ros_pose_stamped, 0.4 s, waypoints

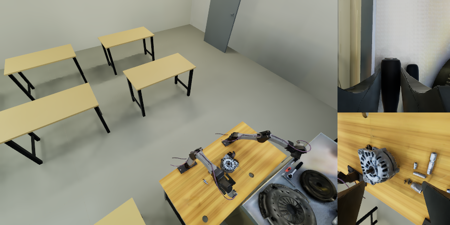R 345 -173 252, 30 62 -73, 12 -78 -61, 86. L 531 707 99, 33 70 -63, 85 8 53, 26. Camera 456 -805 1641, -56 33 -76, 50 86 0
right_pose: {position: {x: 0.3454, y: -0.1726, z: 0.2519}, orientation: {x: -0.929, y: -0.004, z: -0.164, w: 0.331}}
right_gripper: {position: 0.0865}
left_pose: {position: {x: 0.5306, y: 0.7074, z: 0.0993}, orientation: {x: -0.532, y: -0.730, z: -0.421, w: 0.081}}
left_gripper: {position: 0.0260}

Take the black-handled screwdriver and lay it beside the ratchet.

right_pose: {position: {x: 0.3453, y: -0.1724, z: 0.2518}, orientation: {x: -0.929, y: -0.004, z: -0.163, w: 0.331}}
right_gripper: {position: 0.0870}
left_pose: {position: {x: 0.5352, y: 0.7131, z: 0.0919}, orientation: {x: -0.522, y: -0.730, z: -0.432, w: 0.089}}
left_gripper: {position: 0.0000}
